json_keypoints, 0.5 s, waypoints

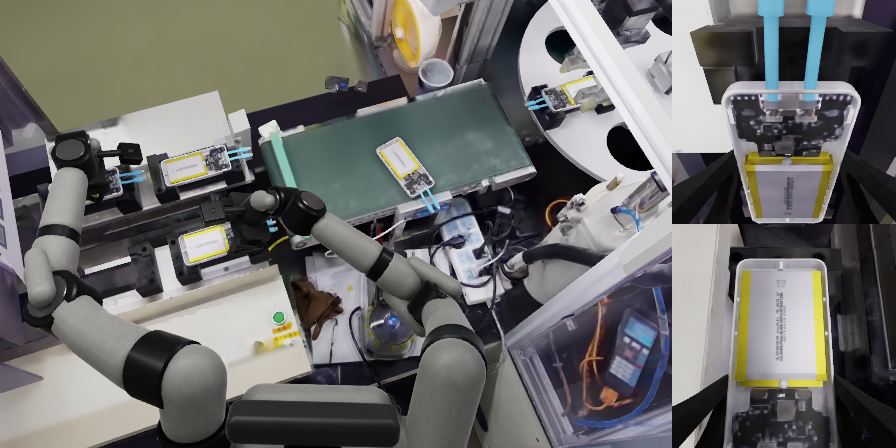R 394 196 245, -21 60 -77, 94 35 1, 67. L 505 490 249, -3 14 -99, -94 -34 -2, 67. Camera -49 -10 1336, 40 -1 -92, 2 -100 2
{"right": {"points": [419.5, 124.7, 338.0, 353.2, 181.4, 244.8, 435.0, 211.6, 245.8]}, "left": {"points": [508.7, 472.8, 367.3, 463.8, 474.9, 247.8, 545.7, 504.8, 249.4]}}

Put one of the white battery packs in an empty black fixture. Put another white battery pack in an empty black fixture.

{"right": {"points": [421.6, 122.0, 314.1, 359.8, 180.8, 221.5, 431.4, 206.4, 221.2]}, "left": {"points": [509.3, 474.7, 349.5, 468.2, 478.3, 230.6, 539.5, 504.7, 231.0]}}
